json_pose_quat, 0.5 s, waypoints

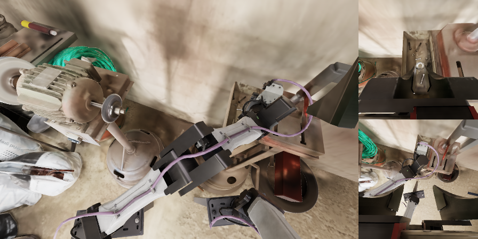R 163 -288 1355, 69 -14 -71, -20 -98 -1, 87. L 371 -349 1042, 82 -38 -42, -42 -91 -1, 24. Camera 60 8 1552, 46 -7 -88, -8 -100 4
{"right": {"position": [0.163, -0.288, 1.355], "rotation": [0.036, 0.919, -0.093, 0.380], "gripper": 0.087}, "left": {"position": [0.371, -0.349, 1.042], "rotation": [0.111, 0.823, -0.186, 0.526], "gripper": 0.024}}

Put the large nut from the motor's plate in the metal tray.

{"right": {"rotation": [0.033, 0.920, -0.092, 0.378]}, "left": {"position": [0.377, -0.352, 0.989], "rotation": [0.111, 0.823, -0.186, 0.525], "gripper": 0.000}}
